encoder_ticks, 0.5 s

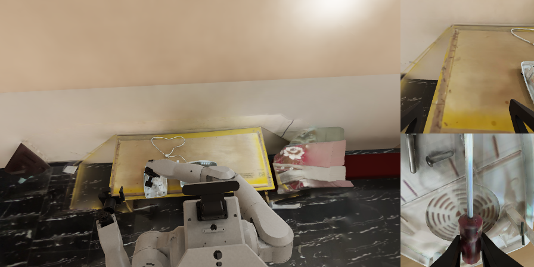R joints -54 10 89 55 44 -2 66, 525 309 44, 21 10 -97, 33 93 16, 21. L joints -35 18 33 -112 22 20 22, 402 528 154, 92 1 -40, 1 -100 -1, 89. Camera -85 38 1514, 51 -3 -86, -9 -100 -2
1439,2160,3061,2673,2546,2024,2804,21,1651,2251,2421,774,2302,2278,2295,89

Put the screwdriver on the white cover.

1439,2161,3061,2673,2546,2024,2804,34,1651,2251,2421,774,2302,2278,2295,89
